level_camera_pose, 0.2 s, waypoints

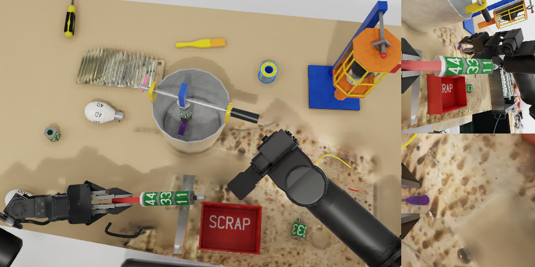R 197 1052 249, 25 94 23, -67 -1 75, 33. L -163 950 120, 92 37 12, 5 18 -98, 12. Camera 1087, 0 96 27, 100 0 0
R549763312525594523433499575033 L459738280592537512505518402012

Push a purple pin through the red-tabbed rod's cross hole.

R550767313525594523433499575028 L459738280592537512505518402000
